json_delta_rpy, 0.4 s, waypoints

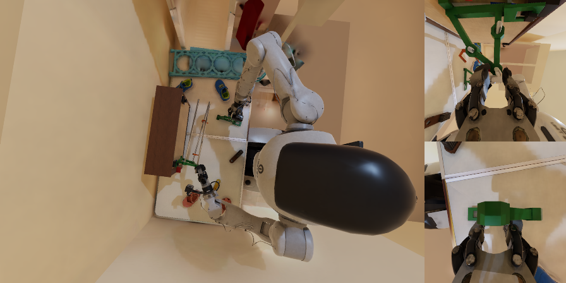R 209 -269 44, 14 69 -71, 98 -18 2, 39. L 386 59 243, 49 -87 -3, 8 1 100, 25. Camera 323 -55 1189, 1 -4 -100, -99 -12 0

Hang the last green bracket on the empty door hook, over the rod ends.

{"right": {"position": {"x": -2.0, "y": -11.2, "z": 11.1}, "rotation": {"roll": -0.1, "pitch": 0.1, "yaw": 0.0}, "grip": 0.35}, "left": {"position": {"x": 0.1, "y": 0.0, "z": 0.0}, "grip": 0.10}}
